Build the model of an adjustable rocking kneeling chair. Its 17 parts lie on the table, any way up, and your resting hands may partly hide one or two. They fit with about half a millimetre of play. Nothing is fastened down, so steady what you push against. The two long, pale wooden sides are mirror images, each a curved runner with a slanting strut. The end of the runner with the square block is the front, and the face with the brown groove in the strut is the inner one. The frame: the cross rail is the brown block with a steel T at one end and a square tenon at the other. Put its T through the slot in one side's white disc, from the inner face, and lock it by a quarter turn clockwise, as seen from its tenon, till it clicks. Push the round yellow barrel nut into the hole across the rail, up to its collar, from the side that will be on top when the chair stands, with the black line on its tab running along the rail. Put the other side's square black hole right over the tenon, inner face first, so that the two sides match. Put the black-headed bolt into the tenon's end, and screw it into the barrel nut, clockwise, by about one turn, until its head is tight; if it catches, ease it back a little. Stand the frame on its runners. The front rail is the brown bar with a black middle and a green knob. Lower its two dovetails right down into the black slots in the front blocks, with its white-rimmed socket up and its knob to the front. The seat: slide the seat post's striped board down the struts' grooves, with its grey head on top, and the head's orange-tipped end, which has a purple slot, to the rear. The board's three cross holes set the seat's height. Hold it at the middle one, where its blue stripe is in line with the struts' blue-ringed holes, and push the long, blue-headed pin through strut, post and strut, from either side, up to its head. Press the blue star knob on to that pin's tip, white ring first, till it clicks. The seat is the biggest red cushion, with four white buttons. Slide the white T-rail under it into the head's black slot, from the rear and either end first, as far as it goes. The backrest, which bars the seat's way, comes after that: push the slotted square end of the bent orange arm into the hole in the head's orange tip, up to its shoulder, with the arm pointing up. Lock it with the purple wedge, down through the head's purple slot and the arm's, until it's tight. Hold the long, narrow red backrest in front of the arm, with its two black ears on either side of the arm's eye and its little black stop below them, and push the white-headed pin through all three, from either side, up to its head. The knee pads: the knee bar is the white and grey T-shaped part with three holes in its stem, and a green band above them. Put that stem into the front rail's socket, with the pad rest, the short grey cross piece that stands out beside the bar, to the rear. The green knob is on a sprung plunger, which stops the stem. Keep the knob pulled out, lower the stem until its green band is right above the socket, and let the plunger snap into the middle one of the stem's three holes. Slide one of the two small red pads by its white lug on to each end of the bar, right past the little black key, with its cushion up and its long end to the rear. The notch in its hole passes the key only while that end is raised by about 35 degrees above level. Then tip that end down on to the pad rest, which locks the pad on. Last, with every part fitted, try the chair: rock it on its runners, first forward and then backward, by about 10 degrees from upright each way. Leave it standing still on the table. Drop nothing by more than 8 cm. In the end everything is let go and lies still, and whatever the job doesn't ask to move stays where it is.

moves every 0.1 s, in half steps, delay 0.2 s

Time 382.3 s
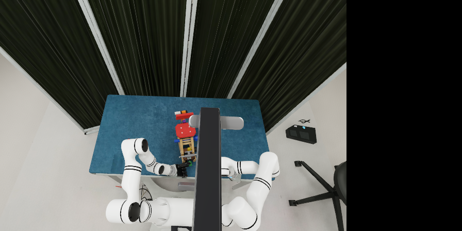C561 R590807318461574555585552489043e610711298 L531803323591501541500600496018e462700318

hold
R494510508
R489518515
R485520515
R490512508
R494510506
R494510508
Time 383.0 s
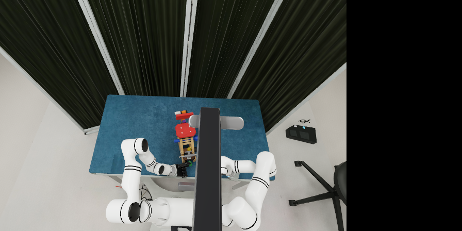C561 R588810320461574555585552490043e608713299 L531803323591501541500600496018e462700318

R492512508
R492512508
R494510508
R494508508
R496504504
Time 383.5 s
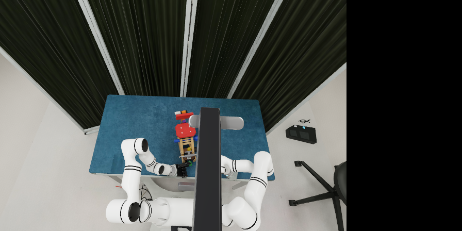C561 R586813322462574555585552489044e606715300 L531803323591501541500600496018e462700318

hold
R500500500500500500460
R500500500500500500460
R500500500500500500471
R500500500500500500471
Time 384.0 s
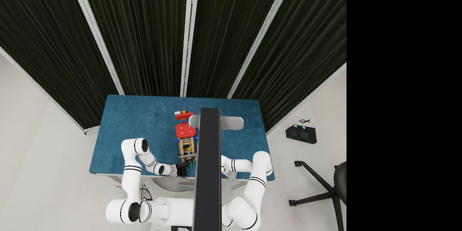C561 R586813323462574555585552490036e605715300 L531803323591501541500600496018e462700318

R500500500500500500471
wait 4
R500470502
R500438502
R497426512502494508490
R491430518503490514490
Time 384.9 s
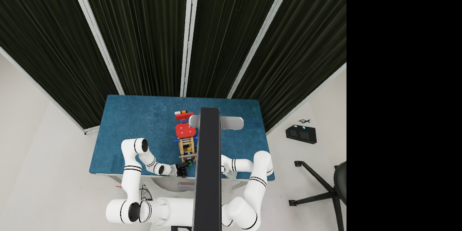C561 R585806323460574554584553490036e609710298 L531803323591501541500600496018e462700318

R485438527505488524490
R480444533506484532490
R480446535508486534490
R480446537508486534490
R478448535506484534490
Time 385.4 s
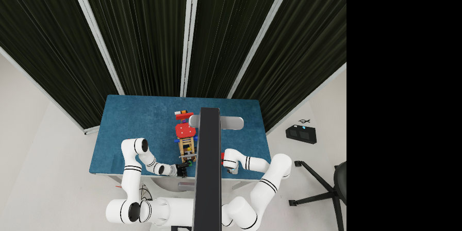C561 R580793329439562549572569502036e618698291 L531803323591501541500600496018e462700318

R482446539508488534490
R480446539508488536490
R478446539506486536490
R478448539506488534490
R478448539506488534490
